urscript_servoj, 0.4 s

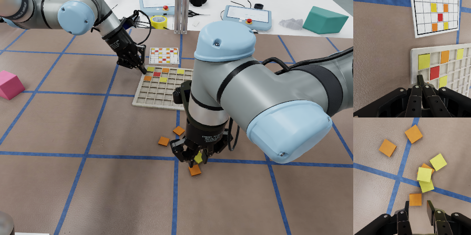R joints 120 -84 133 -141 -90 13, 283 -52 48, 1 0 -100, 30 -95 0, 33. L joints -87 -130 -89 -54 58 8, 670 129 20, -4 -54 -84, -7 -83 55, 0. Camera 14 7 500, 67 -1 -75, 3 -100 3
servoj([2.0951, -1.4729, 2.3278, -2.4556, -1.5720, 0.2217]) # right
rq_move(159) # right
servoj([-1.5249, -2.2726, -1.5601, -0.9392, 1.0048, 0.1474]) # left
rq_move(255) # left

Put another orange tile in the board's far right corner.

servoj([2.1153, -1.4906, 2.3530, -2.4522, -1.5786, 0.2274]) # right
rq_move(158) # right
servoj([-1.5247, -2.2746, -1.5601, -0.9427, 1.0074, 0.1477]) # left
